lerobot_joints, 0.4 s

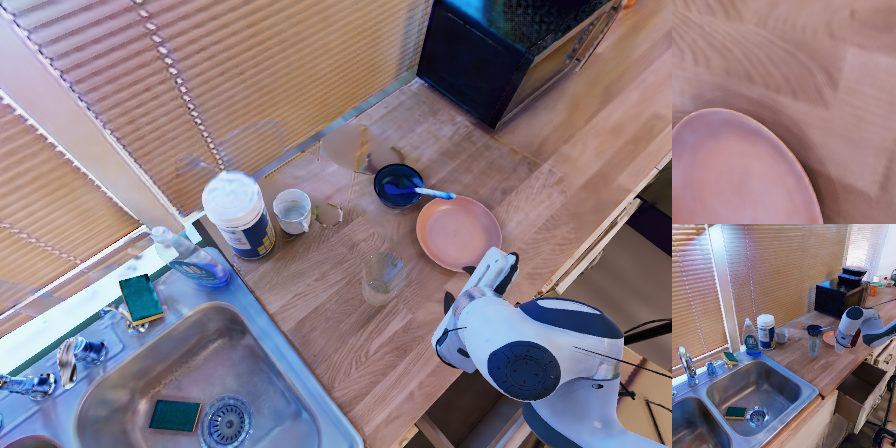R joints -10 -16 -2 -153 -55 147 -107, 446 -148 326, 24 -50 -83, -4 85 -52, 54. Camera 511 168 1025, 27 -35 -90, -79 -61 0
{"j1.pos": -9.8, "j2.pos": -16.2, "j3.pos": -1.9, "j4.pos": -152.8, "j5.pos": -55.2, "j6.pos": 147.3, "j7.pos": -107.3, "grip.pos": 68}

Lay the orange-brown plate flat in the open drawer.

{"j1.pos": -11.6, "j2.pos": -10.6, "j3.pos": -1.8, "j4.pos": -148.4, "j5.pos": -61.6, "j6.pos": 151.3, "j7.pos": -103.8, "grip.pos": 69}
